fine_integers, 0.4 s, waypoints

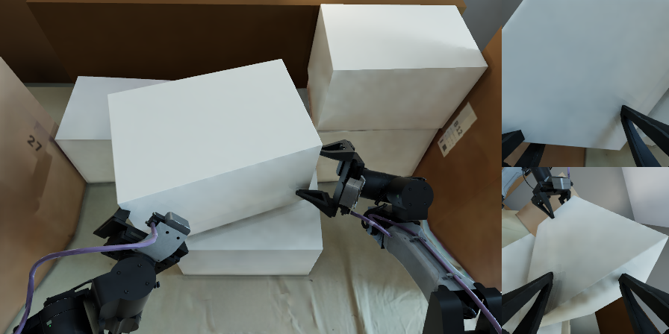R 335 -126 370, 14 98 14, 55 -19 81, 90. L 244 167 374, 97 -4 -25, -20 -72 -66, 90. Camera -1 -2 941, 52 -2 -85, -1 -100 2
33506,-12557,37048,-6811,-17287,-20816,8960,24402,16687,37425,-20212,8480,-15953,8959

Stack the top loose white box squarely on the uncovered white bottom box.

36290,-7872,37052,-6469,-16798,-21511,8960,29137,17570,39102,-20086,10880,-16775,8960
